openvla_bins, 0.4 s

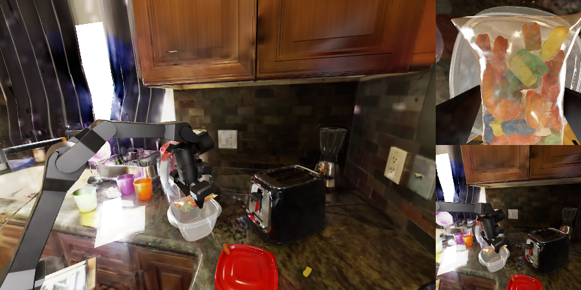R -81 184 588, 13 93 35, 63 19 -75, 69. Camera 449, -3 -96 -26

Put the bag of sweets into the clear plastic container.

129 144 132 140 132 111 175
